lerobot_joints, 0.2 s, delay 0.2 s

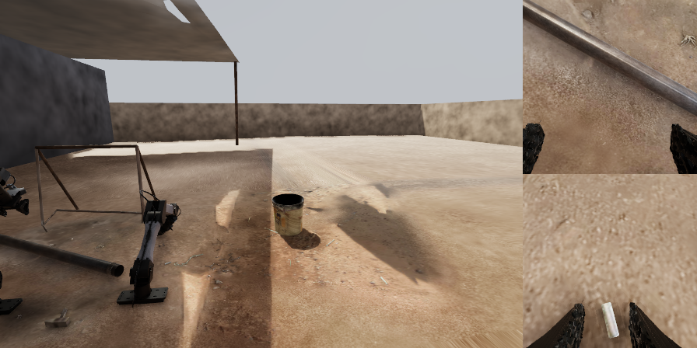R joints -3 144 116 -37 -40 -57, 572 -217 32, 36 62 -70, 89 -46 5, 35. L joints 12 78 101 -85 6 10, 273 344 317, 48 0 -88, 2 -100 1, 94. Camera -1023 -695 785, 97 -12 -23, -12 -99 0
{"right_j1.pos": -2.8, "right_j2.pos": 143.7, "right_j3.pos": 116.3, "right_j4.pos": -36.9, "right_j5.pos": -39.6, "right_j6.pos": -57.3, "right_grip.pos": 37, "left_j1.pos": 12.5, "left_j2.pos": 77.5, "left_j3.pos": 100.9, "left_j4.pos": -85.4, "left_j5.pos": 6.3, "left_j6.pos": 9.5, "left_grip.pos": 100}

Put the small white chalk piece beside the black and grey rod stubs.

{"right_j1.pos": -2.7, "right_j2.pos": 144.4, "right_j3.pos": 116.0, "right_j4.pos": -37.1, "right_j5.pos": -37.7, "right_j6.pos": -56.9, "right_grip.pos": 19, "left_j1.pos": 12.5, "left_j2.pos": 77.5, "left_j3.pos": 100.9, "left_j4.pos": -85.4, "left_j5.pos": 6.3, "left_j6.pos": 9.5, "left_grip.pos": 100}
